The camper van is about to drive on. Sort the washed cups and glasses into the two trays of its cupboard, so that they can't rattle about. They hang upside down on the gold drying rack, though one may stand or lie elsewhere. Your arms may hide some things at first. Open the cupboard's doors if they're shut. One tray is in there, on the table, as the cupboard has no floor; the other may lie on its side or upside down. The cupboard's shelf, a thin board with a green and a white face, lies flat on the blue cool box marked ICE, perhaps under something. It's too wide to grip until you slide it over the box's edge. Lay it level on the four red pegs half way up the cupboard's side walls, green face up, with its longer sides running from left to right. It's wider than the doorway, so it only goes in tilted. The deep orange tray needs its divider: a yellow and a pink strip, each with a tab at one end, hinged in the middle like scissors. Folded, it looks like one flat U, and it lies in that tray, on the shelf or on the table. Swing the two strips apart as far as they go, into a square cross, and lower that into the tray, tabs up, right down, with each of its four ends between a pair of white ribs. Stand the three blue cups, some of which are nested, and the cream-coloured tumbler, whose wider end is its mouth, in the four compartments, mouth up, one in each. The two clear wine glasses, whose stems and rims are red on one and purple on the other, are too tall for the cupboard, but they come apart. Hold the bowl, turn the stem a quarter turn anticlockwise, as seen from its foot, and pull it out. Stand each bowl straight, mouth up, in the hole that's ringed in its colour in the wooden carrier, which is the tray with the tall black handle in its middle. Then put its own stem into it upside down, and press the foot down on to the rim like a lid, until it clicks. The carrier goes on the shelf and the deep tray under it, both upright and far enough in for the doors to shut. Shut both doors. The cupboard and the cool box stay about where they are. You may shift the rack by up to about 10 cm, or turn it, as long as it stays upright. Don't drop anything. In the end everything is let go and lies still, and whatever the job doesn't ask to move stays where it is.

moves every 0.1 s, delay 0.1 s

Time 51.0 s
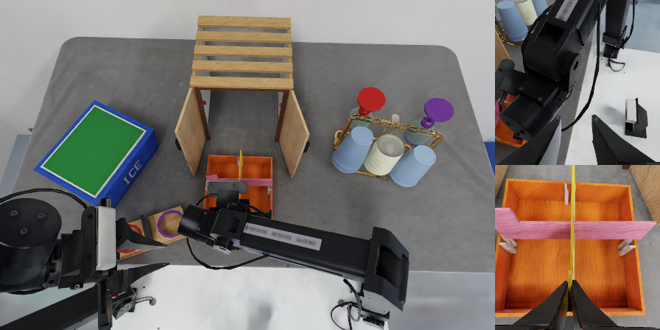C566 R493683307509580559600491497003 L468619266578561514519498402025

R496504499497500501498
R496504499
R496504499
R497504499
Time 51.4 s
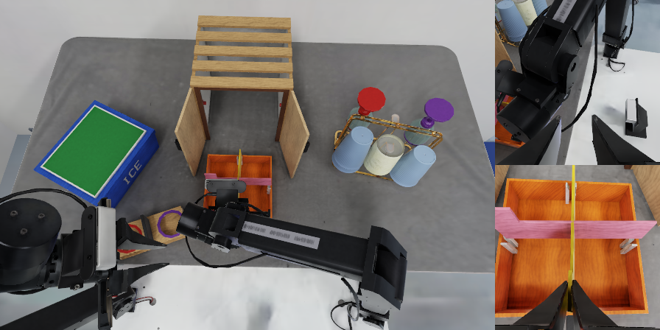C566 R492684307509581559600492496003 L468619266578561514519498402025

R498503498
hold
R500500500501500501498
R501501500
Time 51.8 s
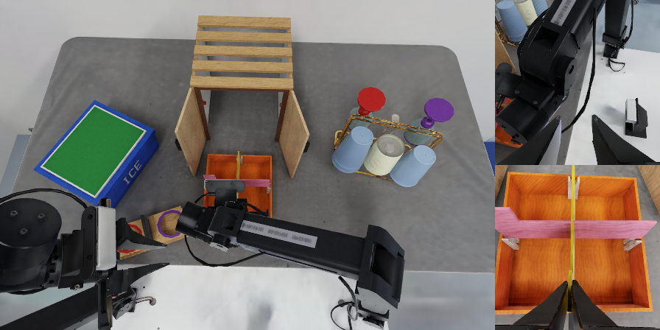C566 R491685307508582557600492497003 L468619266578561514519498402025

R501502499502500502498
R501501499503500503498
R501503498503500503498
R501505498503500503498
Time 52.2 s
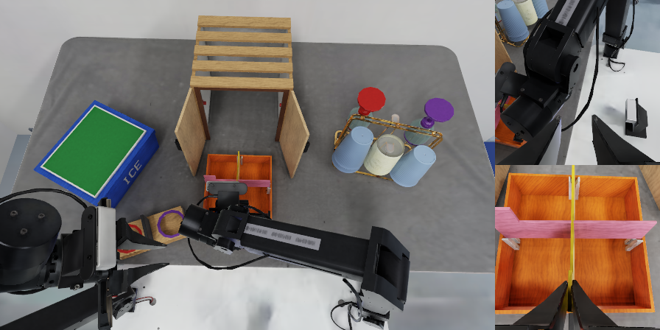C566 R492686307506580559600495497003 L468619266578561514519498402025

R501507499503500503498
R501509499502500502498
R501510498501500502498
R501512497500500502498
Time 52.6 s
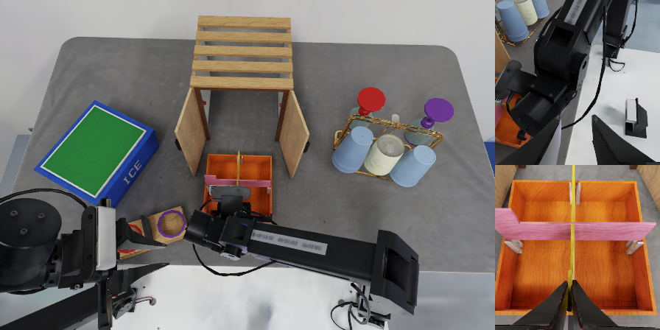C566 R492685307503577564600499497003 L468619266578561514519498402025

R501513497
R501513496498500500498
R500513495
R500513495496500500498
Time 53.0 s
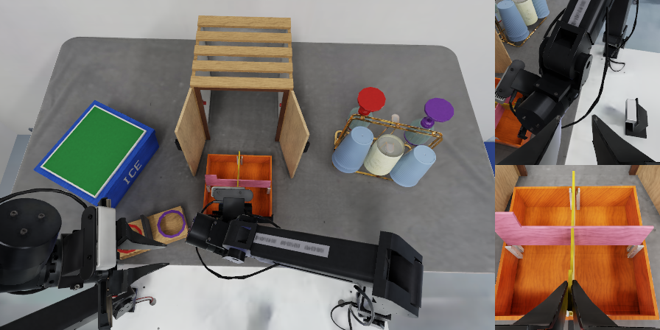C566 R492686307502574567600500497003 L468619266578561514519498402025

R501513495496500500498
R501513494495500500498
R500509494496499500499
R499503497
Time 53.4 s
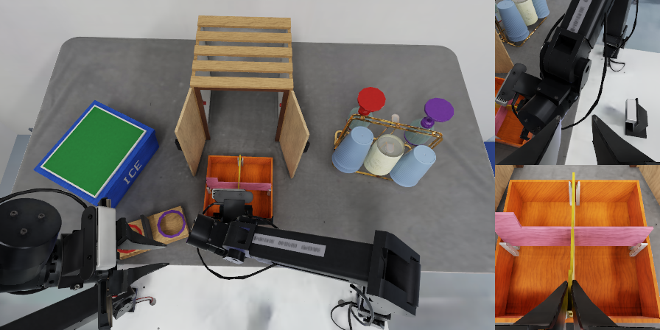C566 R493689307503576565600499497003 L468619266578561514519498402025

R499503497
R499502497
R499502497
R499502497
R499502497
R499502497
R499502498
R499502498
R499501498
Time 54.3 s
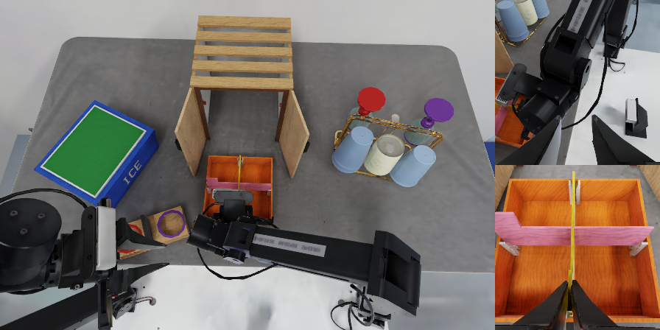C566 R493689306502576565600500497003 L468619266578561514519498402025

hold
hold
hold
hold
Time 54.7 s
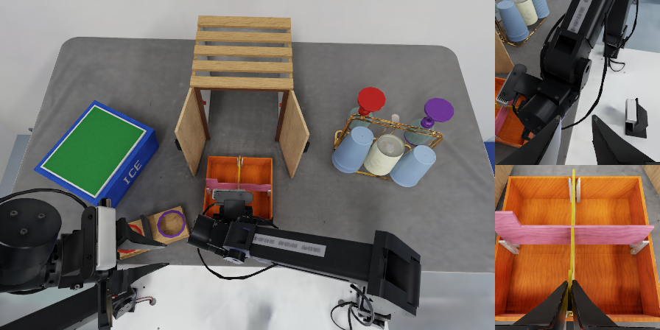C566 R493689306502577563600500497003 L468619266578561514519498402025

hold
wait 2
R501501501502501500498 L498505502499496501500
R501503500503501500498 L495509505497493502500
R500505500505501500498 L492515509495487503500
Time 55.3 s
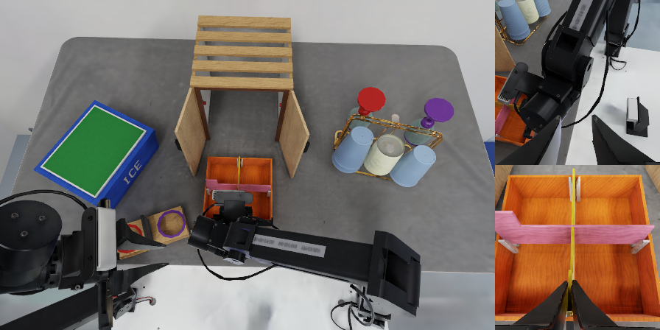C566 R493690305502577563600500498003 L468620266577562515521498402025

R501506501506501500498 L490519511493484503500
R501506502507501501498 L488521513493481503500
R501505504507501501498 L488522513492481503500
R500504505507502500498 L487523513492480503500
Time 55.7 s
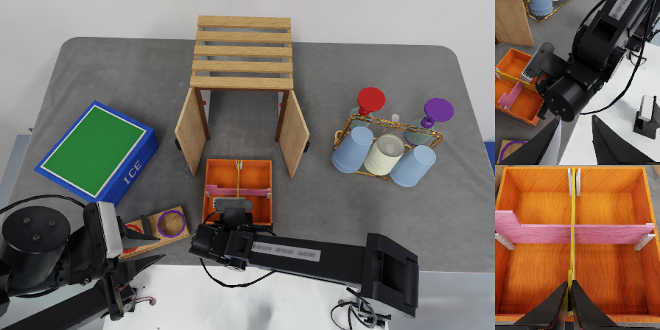C566 R493695303500576565600500499003 L463629271568569526543491410025

R501503507507502500498 L487524513492480503500
R501502507506502501498 L487524514493479503500
R501502507504502501498 L487524514493479503500
R501501507503502500498 L487523513493479503500
